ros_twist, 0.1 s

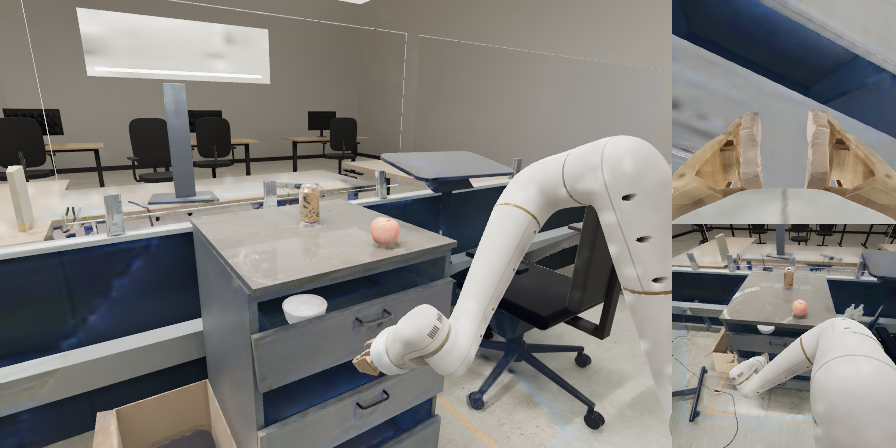R 597 110 -193, 77 -10 -63, -16 93 -34, 37. Camera 51 634 350, 75 -60 -28, -62 -78 1

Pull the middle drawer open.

twist: {linear: {x: -0.009, y: -0.025, z: -0.057}, angular: {x: -0.27, y: 0.00, z: 0.20}}
gripper: {position: 0.038}
